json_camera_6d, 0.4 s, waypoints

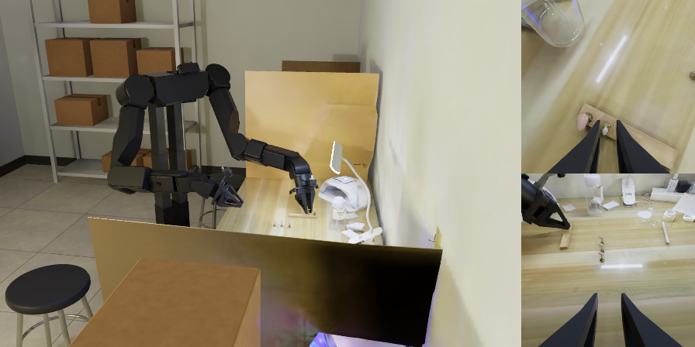R -78 109 1763, 89 46 -2, -20 34 -92, 23. L 184 142 1855, 19 96 -21, -94 12 -32, 15. Camera 797, 0 -94 -34
{"right": {"position": [-0.078, 0.109, 1.763], "rotation": [0.413, -0.820, -0.395, -0.196, 0.343, -0.919], "gripper": 0.023}, "left": {"position": [0.184, 0.142, 1.855], "rotation": [0.282, -0.259, -0.924, -0.940, 0.118, -0.320], "gripper": 0.015}}

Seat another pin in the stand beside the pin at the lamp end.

{"right": {"position": [-0.078, 0.109, 1.763], "rotation": [0.412, -0.821, -0.394, -0.196, 0.343, -0.919], "gripper": 0.024}, "left": {"position": [0.184, 0.103, 1.845], "rotation": [0.278, -0.267, -0.923, -0.939, 0.125, -0.320], "gripper": 0.016}}
